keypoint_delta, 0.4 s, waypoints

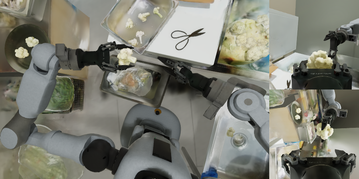R 25 616 105, -84 26 48, -20 -96 17, 101. L -75 613 129, 99 15 4, 6 -13 -99, 66. Camera 1019, -11 99 2, 99 11 0

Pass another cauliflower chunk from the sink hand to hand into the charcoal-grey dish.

R592567429551553470518575538 L385569456502529608445522572
